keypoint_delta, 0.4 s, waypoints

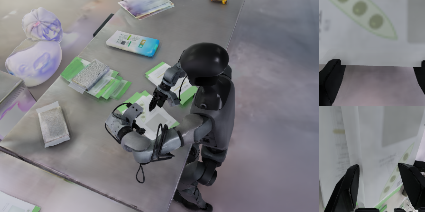R -21 858 610, -42 80 -43, -56 -60 -56, 50. L -94 877 530, 41 83 39, 72 -3 -70, 81. Camera 950, 0 81 59, 100 0 0

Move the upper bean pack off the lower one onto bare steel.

R482491477490488476508483480 L506498485511488517503480523
